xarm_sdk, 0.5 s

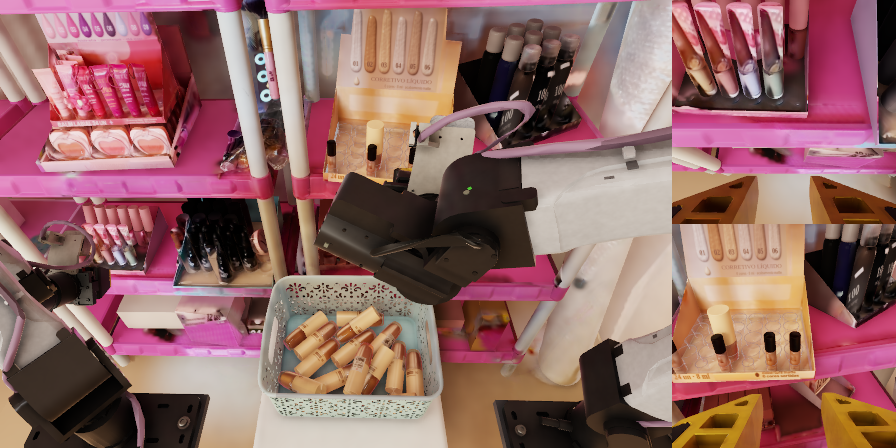R 218 -98 424, 96 -17 -21, -17 -98 2, 30. L 305 505 107, 76 0 -65, 0 -100 0, 26. Camera -168 -4 740, 70 4 -71, 3 -100 -3
right.set_servo_cartesian([218.2, -98.4, 423.5, 175.7, -77.7, -5.9])
right.set_gripper_position(274)
left.set_servo_cartesian([304.6, 504.8, 106.9, -179.7, -49.8, -0.3])
left.set_gripper_position(233)

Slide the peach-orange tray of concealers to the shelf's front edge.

right.set_servo_cartesian([264.8, -120.9, 418.5, 166.7, -78.5, 3.7])
right.set_gripper_position(270)
left.set_servo_cartesian([303.6, 503.8, 104.9, -180.3, -49.5, 0.5])
left.set_gripper_position(231)
